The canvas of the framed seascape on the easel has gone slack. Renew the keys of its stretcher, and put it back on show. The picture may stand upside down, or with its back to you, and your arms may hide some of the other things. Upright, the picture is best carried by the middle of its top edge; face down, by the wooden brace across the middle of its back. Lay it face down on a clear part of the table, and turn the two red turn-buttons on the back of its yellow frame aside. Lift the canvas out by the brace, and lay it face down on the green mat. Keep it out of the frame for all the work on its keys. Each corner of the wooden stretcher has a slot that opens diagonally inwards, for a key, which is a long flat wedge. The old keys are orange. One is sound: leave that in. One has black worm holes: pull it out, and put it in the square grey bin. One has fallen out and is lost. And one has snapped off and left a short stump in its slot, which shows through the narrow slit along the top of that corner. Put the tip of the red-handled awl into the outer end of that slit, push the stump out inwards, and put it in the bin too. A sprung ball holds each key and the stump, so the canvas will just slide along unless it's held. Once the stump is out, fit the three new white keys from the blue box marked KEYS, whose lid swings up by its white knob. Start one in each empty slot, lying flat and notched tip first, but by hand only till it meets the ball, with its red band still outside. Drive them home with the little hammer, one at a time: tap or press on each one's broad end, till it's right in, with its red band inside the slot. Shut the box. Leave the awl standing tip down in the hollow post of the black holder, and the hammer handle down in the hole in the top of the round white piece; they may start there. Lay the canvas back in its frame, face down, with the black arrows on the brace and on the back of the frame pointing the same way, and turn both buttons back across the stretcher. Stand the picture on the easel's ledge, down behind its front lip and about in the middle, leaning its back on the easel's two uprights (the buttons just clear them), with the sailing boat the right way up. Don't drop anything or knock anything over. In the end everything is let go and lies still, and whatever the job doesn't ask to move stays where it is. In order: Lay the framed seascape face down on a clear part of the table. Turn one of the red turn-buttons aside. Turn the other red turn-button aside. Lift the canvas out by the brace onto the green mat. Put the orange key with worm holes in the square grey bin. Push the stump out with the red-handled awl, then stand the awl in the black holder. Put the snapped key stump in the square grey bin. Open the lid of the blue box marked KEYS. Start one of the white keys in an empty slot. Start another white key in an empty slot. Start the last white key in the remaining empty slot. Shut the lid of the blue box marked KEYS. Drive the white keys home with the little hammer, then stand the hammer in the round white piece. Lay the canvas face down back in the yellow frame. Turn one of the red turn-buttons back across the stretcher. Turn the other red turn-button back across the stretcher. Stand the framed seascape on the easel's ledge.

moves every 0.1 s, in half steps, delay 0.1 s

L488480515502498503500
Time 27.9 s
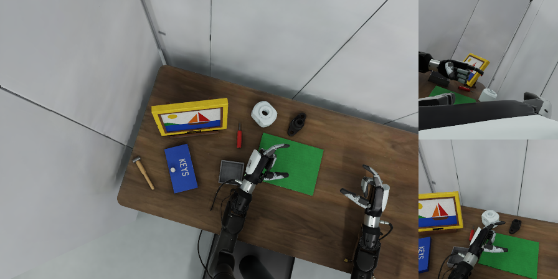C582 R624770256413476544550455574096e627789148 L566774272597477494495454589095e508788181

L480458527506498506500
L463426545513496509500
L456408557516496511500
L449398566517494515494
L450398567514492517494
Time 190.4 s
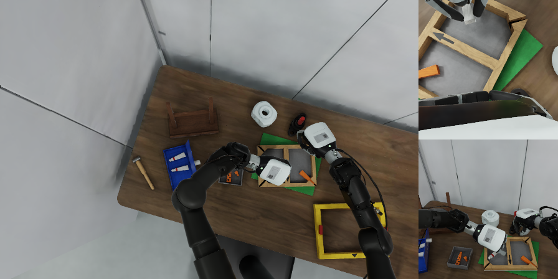C582 R585791289463591480452500588000e630753207 L561792267517597517573500431015e484725242

L505512497e523482514
L502512499
L506510498502504499490
L506508498
L505504497e516490506
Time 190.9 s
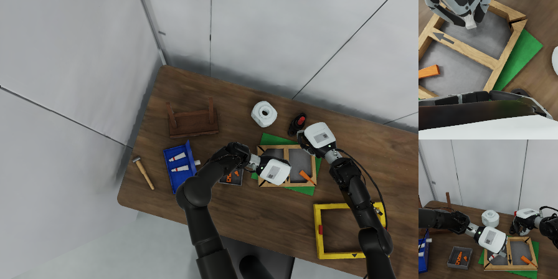C582 R585791289463591480452500588000e630753207 L562795267516597517572500431015e487724244

L502502496e513488506
hold
L506494498
L506494498
L506494498
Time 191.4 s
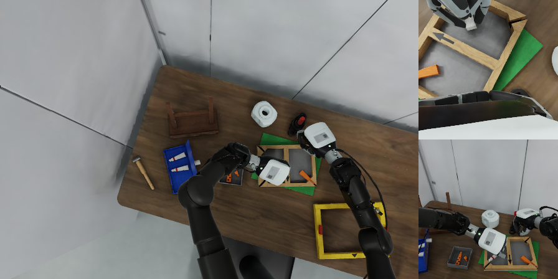C582 R585791289463591480452500588000e630754207 L561796267516597517572500431015e489723244

L506494498
L506494498
L503494498
L503494498
L504494500
L504494500
L505494497
L505494497
L504494500
L503494501
L504494500
L504494500
L503494498
L505494497
L505494497
L504494500
L503496501
L503496501
R499514498 L503500498502498496490
R499528498 L502504499505494492490
R499530498 L498510497505492492490
R501530494 L495508496500496496490
R501526494 L495502496e504492502
R501520494 L501496497e508486505
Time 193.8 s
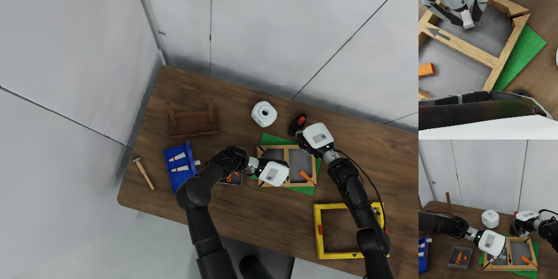C582 R585795290463591481452499588000e629755206 L562798267519596520574499433015e487725244

R503518493497500499500
R505516492 L503494498
R505516492494500499500 L506494498
R508518490 L503494498
R506518491 L505494497
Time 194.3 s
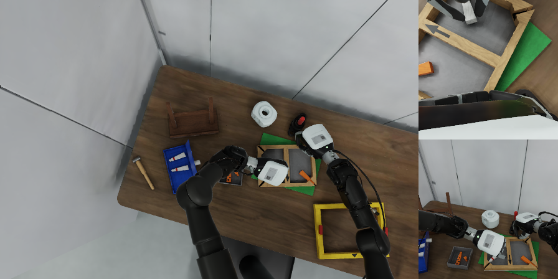C582 R585797289463591480452500588000e629755206 L561798267519596520574499433015e488724244

R506516491 L505494497
R506516491 L504494500
R506516491 L504494500
R506516491 L503494498
R505516492 L503496498
R505516492 L503496498
R506516491 L505494497
R506516491 L503494498
R505516492 L503496498
R505516492 L503496498
R505516492 L503496498
R506516491 L504496500
R506516491 L501496494
R506516491 L501494487499500498490
R505516492 L500498488
R505516492 L497500492
R505514492 L498504497
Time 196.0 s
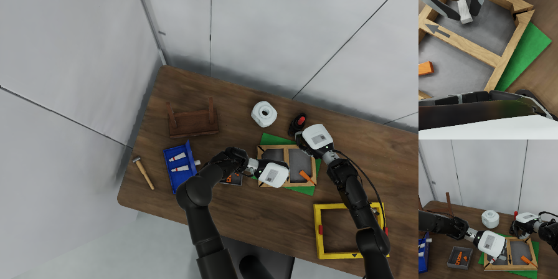C582 R585797289463591480452500588000e629755206 L562797265520596520574498433015e488724244

R505514492 L500506496
R505516492 L500508496
R505514492 L498508497
R505514492 L498510497
R505516492 L497512495e507498503
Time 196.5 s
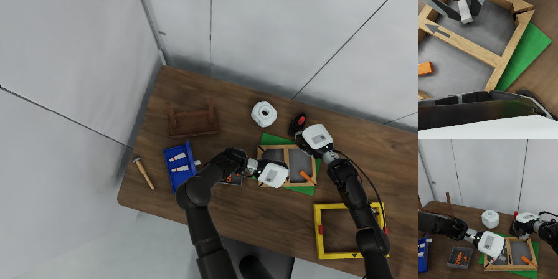C582 R585797289463591480452500588000e629755206 L562798265520596520574498433015e487724244

R505516492 L494510494e504496502
R505514492 L493506493
R505514492 L492502491
R505514492 L489500490
R505514492 L489500486
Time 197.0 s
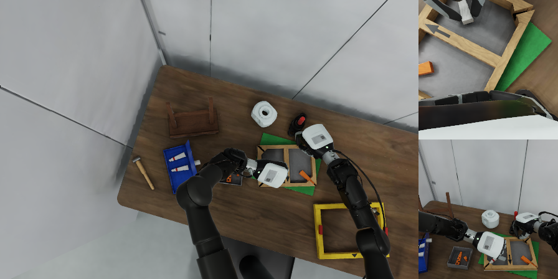C582 R585797289463591480452500588000e629755206 L561798265521596520575498433015e488723244

R505516492 L484498486
R505516492 L489500490
R505514492 L493500497
R505514492
R505516492
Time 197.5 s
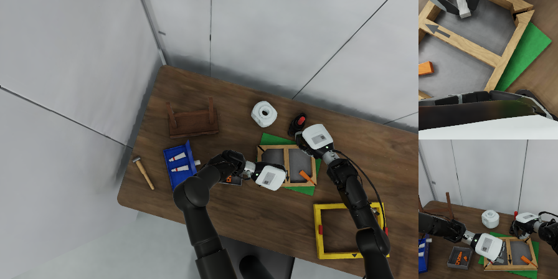C582 R585797289463591480452500588000e629755206 L559799263520596520574498433015e486723244

R505514492
R505514492
R505514492
R505516492
R505516492
R505514492
R505514492
R505514492
R505514492
R505516492 L500500500500498500514
R505514492
R505514492
R505514492 L500500500500500500494
R505514492 L500498500500500500493
R505514492 L500500500
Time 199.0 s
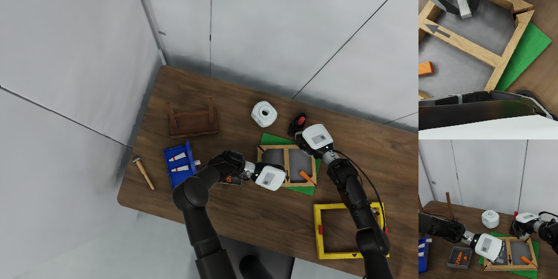C582 R585797289463591480452500588000e629755206 L559799263520596520574498433018e485722244

R505514492
R503514493
R503514493
R505514492 L499498498500500500514
R505514492 L498498497500500500514
R505514492 L499498498500500500507
R505514492
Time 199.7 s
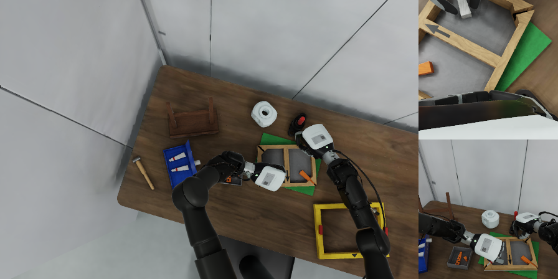C582 R585797289463591480452500588000e629755206 L559798263520596520574498433021e485722243

R505514492
R505514492
R503514493
R503514493
R503514493
R506514494
R506514494
R506514494
R505514492
R505514492
R505514492
R503514493
R503514493
R501492497 L500476500
R498472501500500500500 L499454498
R497458499 L493444504502490496500
R497444502 L485446507503478493500
R499448491507494503500 L474462505501468490500
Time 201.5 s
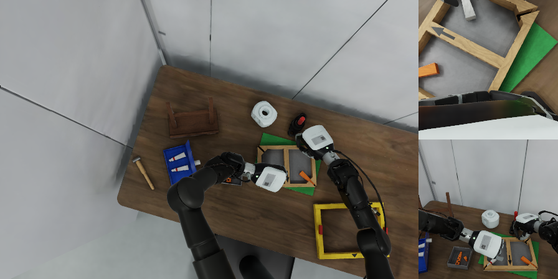C582 R586796287465591477452504588000e630755205 L558792262519596521577498437022e481718242

R502460477508492505500 L468474502500464488500
R508472457507488503500 L464484499498464489500
R513484439504486502500 L462490496496466490500
R511484450507488503500 L472492497497474492500
R510484449507488503500 L473492498497476492500
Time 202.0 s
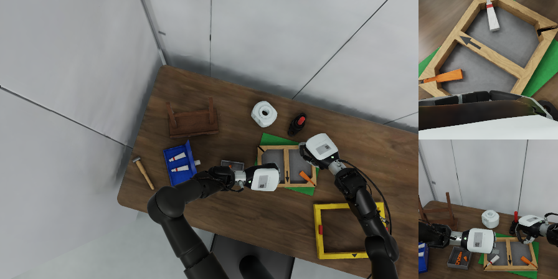C582 R588792277466591475445502584000e638759200 L552786264520594527592492461022e468716236

R508484438505484504500 L473490498496472490500e455520463
R509484440504484502500 L471490499496474490500e453524459
R515486438506486501500 L465490497495472489500
R513486435506486501500 L460490500495468489500
R509486447506488501500 L467492497495474492500
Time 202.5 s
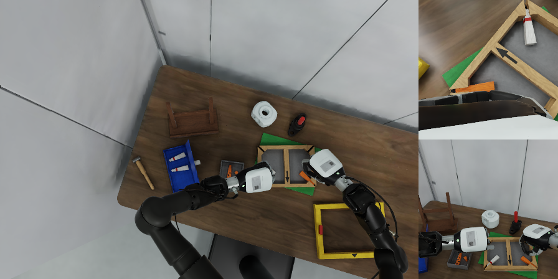C582 R591792262468591472436502577000e647763191 L545783264521593530597483482022e459719228

R507486460506490501500 L463490498495472492500e459524455
R505484466505490504500 L457484499492466488500e454528444
R501482483505494504500 L445484500491460487505
R501484497506498501500 L441488497490460488505
R497482507506498501500 L441488497489460486500
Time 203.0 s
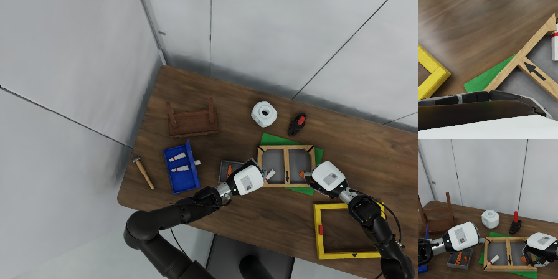C582 R593793252470590470431502573000e653766184 L536778266521592532596475510023e450723218

R496480509506498501500 L441486497488460484500
R499480510506500501500 L436490493486460485500
R496480509507500503500 L435490494486462485500
R496480509507500503500 L435488494485462484500
R496480509506500501500 L434488497483460485500e490562414
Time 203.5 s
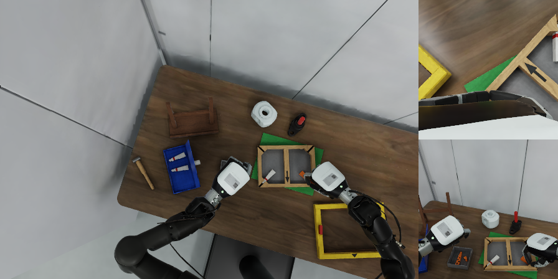C582 R593793251470590469431502572000e653766184 L522773267521593531585467542023e442734199

R496480509 L434488497483460485500e500564419
R496480509506498501500 L434486497485462484500
R498480511507498503500 L435486499485462484500
R498480511507500503500 L433484503485462484500e523564447
R498480511507500503500 L433482503485462484500
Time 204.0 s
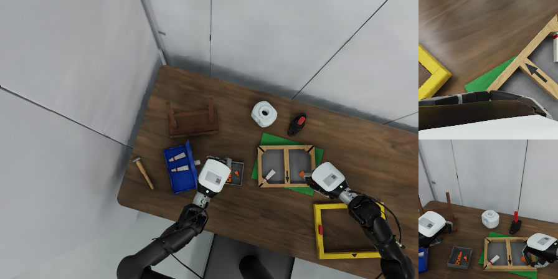C582 R593793251470590469431502572000e653766183 L506768268522594526563466570023e442746185

R498480511506500501500e508488509 L433482503485462484500
R496480509506500501500e508488509 L434484504483462485500e541562486
R496480509506498501500 L433486507485462484500e548562500
R494476513507498503500 L437486509486464485505
R496478512507500503500 L438486511484464486505
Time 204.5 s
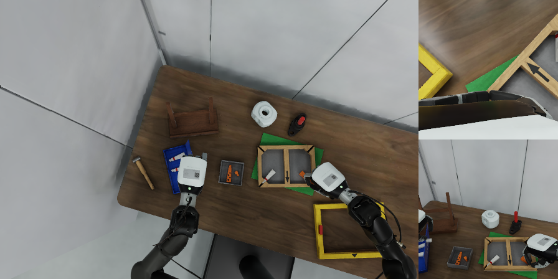C582 R593794251471590469431502572000e654765184 L489766268525595517534475591024e450759180

R496478512507500503500 L437494512484464486500e547540532
R495478510507500503500 L438500514488464484500e547538532
R495478510507500503500 L444518509489468483500
R496480512507500503500 L450532508493474485500
R496480512507498503500 L465556501491474489500e552546495
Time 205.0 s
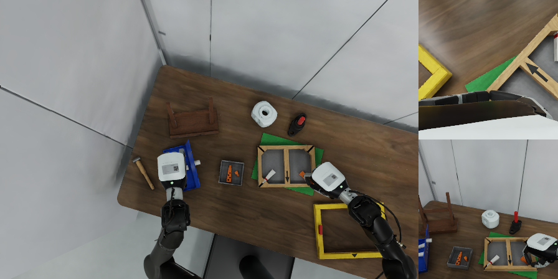C582 R593793251470590469431502572000e654765184 L474767270530595513505484599025e458766185

R496478512507498503500 L478572495490472492500e572558494
R496480509506500501500 L504556495492484488500
R496480509506500501500 L518550495492492491500
R496480509507500503500 L517548496491490496500e564538507
R496480509507500503500 L517548496491488496500e574540512
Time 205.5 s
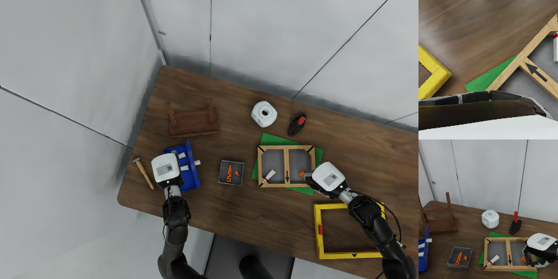C582 R593793251470590469431502572000e654765184 L469779269531594513488491599025e468774184

R496480509506500501500 L527546497492492491500
R496480509506500501500 L521536499493494493500
R496480512507498503500 L509522499495496496500e551520510
R495480510507498503500 L509516499e558522513
R498480511506500501500 L513516501500496496500
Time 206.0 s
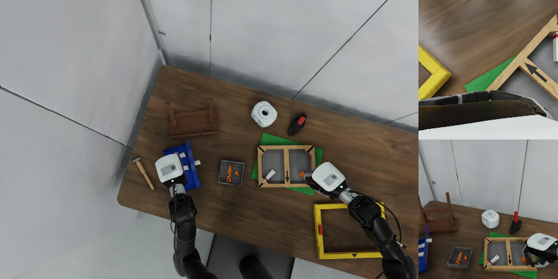C582 R593793251470590469431502572000e654765184 L471787268531595509482497598025e480780185

R498480511 L514518500498496494500
R496480509506500501500 L512518500498496497500
R496480509507500503500 L507516500496496498500e538510507
R495480510507500503500 L510518501e544512510
R496480512506498501500 L508512502e544510510
